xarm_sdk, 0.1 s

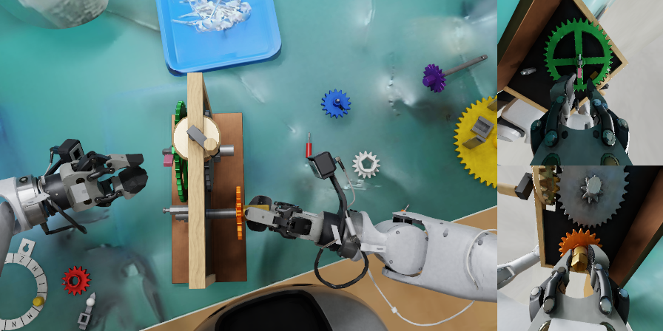R 302 -20 125, 50 86 6, 20 -5 -98, 27. L 421 130 150, 6 -97 -22, 69 -12 72, 17. Camera 233 5 946, 17 -5 -98, -30 -96 0
right.set_servo_cartesian([301.8, -19.6, 125.0, -86.7, -11.6, -30.7])
right.set_gripper_position(189)
left.set_servo_cartesian([421.2, 130.1, 149.8, 106.9, 41.6, 14.8])
left.set_gripper_position(122)

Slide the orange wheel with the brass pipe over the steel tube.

right.set_servo_cartesian([302.8, -15.2, 124.0, -86.8, -11.6, -30.6])
right.set_gripper_position(0)
left.set_servo_cartesian([421.1, 130.1, 149.8, 106.9, 41.6, 14.8])
left.set_gripper_position(119)
